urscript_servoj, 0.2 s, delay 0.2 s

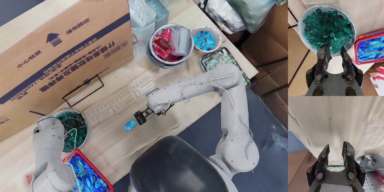R joints 4 -48 -28 -104 -22 -16 61, 351 -181 84, 1 0 -100, 100 -8 1, 41. L joints -23 -80 78 -61 24 -44 5, 508 272 123, 0 0 -100, -99 17 0, 29. Camera 191 10 1306, 20 -15 -97, -59 -80 0
servoj([0.0720, -0.8346, -0.4936, -1.8069, -0.3921, -0.2715, 1.0698]) # right
rq_move(168) # right
servoj([-0.3970, -1.3987, 1.3662, -1.0660, 0.4228, -0.7646, 0.0850]) # left
rq_move(194) # left

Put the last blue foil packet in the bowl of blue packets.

servoj([-0.0021, -1.0265, -0.4053, -1.6912, -0.3630, -0.2720, 1.1227]) # right
rq_move(166) # right
